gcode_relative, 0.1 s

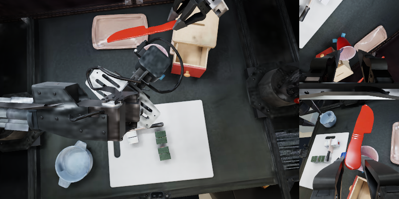R 164 -96 278, -37 76 -54, 91 19 -36, 30. L 9 41 261, 42 -1 -91, 65 71 29, 38. Camera -111 -7 714, 19 -1 -98, -12 -99 -1

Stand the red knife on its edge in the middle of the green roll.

T1 G91 G1 X-7.5 Y6.4 Z0.9 A-1.1 B2.4 C0.8 S0.0
T2 G91 G1 X1.5 Y-0.9 Z5.9 A0.0 B-2.3 C-2.4 S37.7
